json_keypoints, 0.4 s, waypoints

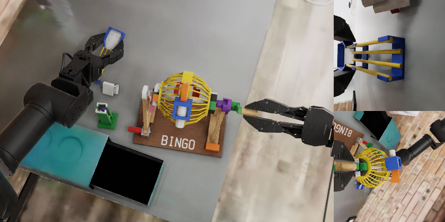R 421 -156 241, 33 90 -30, 85 -15 50, 17. L 731 206 46, 81 -41 -42, 45 90 -1, 54. Camera 154 42 1013, 33 0 -94, -1 -100 0
{"right": {"points": [382.0, -263.2, 276.5, 405.7, -152.9, 231.8, 437.2, -158.4, 250.2]}, "left": {"points": [633.3, 255.1, 97.1, 746.9, 239.4, 46.2, 714.2, 173.5, 46.6]}}

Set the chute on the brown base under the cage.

{"right": {"points": [382.0, -263.2, 276.5, 408.1, -153.3, 233.2, 434.8, -157.9, 248.7]}, "left": {"points": [634.6, 254.8, 150.4, 738.9, 221.0, 98.8, 724.3, 191.7, 99.0]}}
